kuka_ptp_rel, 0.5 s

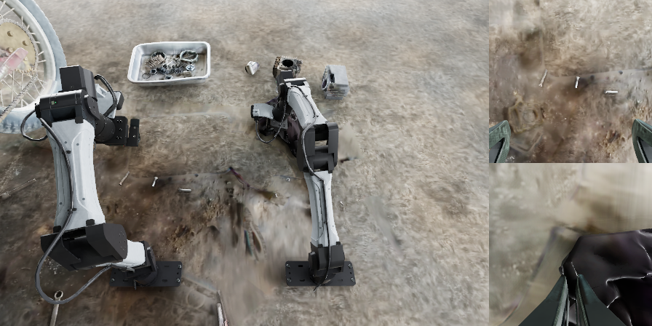R joints 8 147 136 -69 -17 -79, 521 -127 57, 12 31 -94, 99 -3 12, 10. L joints 14 78 98 -85 5 12, 273 301 311, 44 1 -90, 0 -100 -1, 98. Camera -200 -9 923, 54 -2 -84, -1 -100 2

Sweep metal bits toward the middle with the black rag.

R: PTP_REL {A1 5.67, A2 -11.11, A3 -20.42, A4 15.09, A5 7.47, A6 31.58}
R: GRIP(0.0)
